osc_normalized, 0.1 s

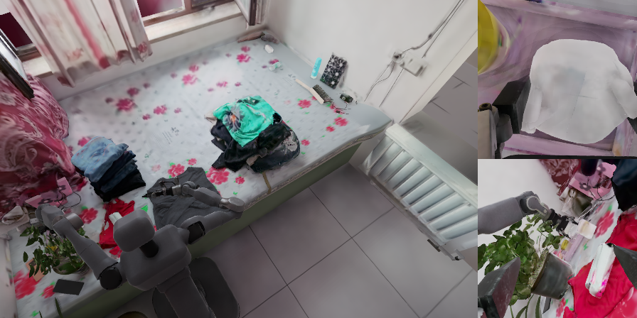R 458 -59 195, 37 93 0, 57 -22 -79, 88. L 604 558 26, 1 32 -95, 100 -4 0, 68. Camera -528 -175 1701, 49 -31 -82, -54 -84 0

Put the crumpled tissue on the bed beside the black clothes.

[0.000, 0.000, 0.000, 0.000, 0.000, 0.000, -1.00, 0.003, -0.016, 0.063, 0.000, 0.000, 0.000, -0.47]
